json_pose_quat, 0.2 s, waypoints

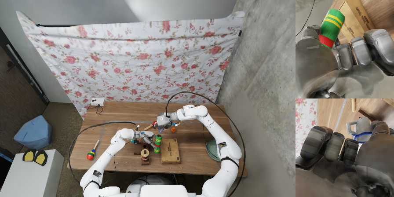R 518 -47 335, 37 -8 -93, -30 -95 -4, 42, tips -61 -137 235, -59 -191 236, -29 -144 135, -8 -146 131, 11 -151 124. L 416 -12 212, -66 -51 -56, 75 -37 -55, 35, tips -68 146 223, -72 195 225, -32 151 125, -12 153 123, 9 160 116. Camera -103 62 1332, 67 0 -75, 0 -100 0
{"right": {"position": [0.518, -0.047, 0.335], "rotation": [0.009, 0.969, -0.155, 0.190], "gripper": 0.042, "thumb": [-0.061, -0.137, 0.235], "index": [-0.059, -0.191, 0.236], "middle": [-0.029, -0.144, 0.135], "ring": [-0.008, -0.146, 0.131], "little": [0.011, -0.151, 0.124]}, "left": {"position": [0.416, -0.012, 0.212], "rotation": [0.013, -0.679, -0.562, 0.471], "gripper": 0.035, "thumb": [-0.068, 0.146, 0.223], "index": [-0.072, 0.195, 0.225], "middle": [-0.032, 0.151, 0.125], "ring": [-0.012, 0.153, 0.123], "little": [0.009, 0.160, 0.116]}}

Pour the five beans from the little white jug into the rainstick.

{"right": {"position": [0.524, -0.048, 0.335], "rotation": [0.011, 0.972, -0.155, 0.177], "gripper": 0.035, "index": [-0.059, -0.190, 0.236]}, "left": {"rotation": [0.014, -0.680, -0.562, 0.471], "gripper": 0.000, "thumb": [-0.068, 0.145, 0.223]}}
